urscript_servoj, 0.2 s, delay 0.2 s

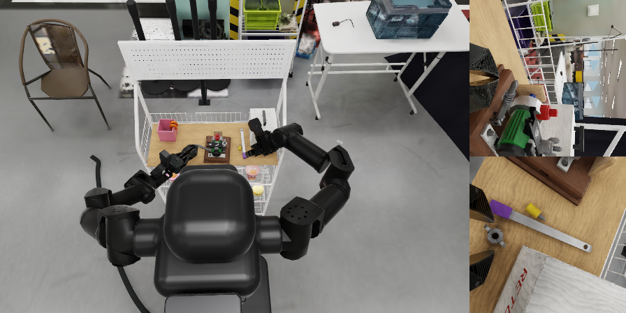R joints -60 -46 75 -90 -97 55 -30, 525 -181 55, 37 17 -91, 43 -90 1, 35. L joints -33 43 -82 -70 55 -33 -4, 553 104 63, 74 -66 -14, -67 -74 0, 0. Camera -196 -49 1268, 50 -3 -87, -3 -100 2
servoj([-1.0554, -0.8008, 1.3082, -1.5644, -1.7013, 0.9556, -0.5290]) # right
rq_move(160) # right
servoj([-0.5826, 0.7447, -1.4302, -1.2289, 0.9618, -0.5800, -0.0633]) # left
rq_move(255) # left

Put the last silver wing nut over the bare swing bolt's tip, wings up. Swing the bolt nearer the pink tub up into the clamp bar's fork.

servoj([-1.0448, -0.7756, 1.3215, -1.5268, -1.6674, 0.9366, -0.4997]) # right
rq_move(158) # right
servoj([-0.5890, 0.7314, -1.4285, -1.2214, 0.9619, -0.5771, -0.0642]) # left
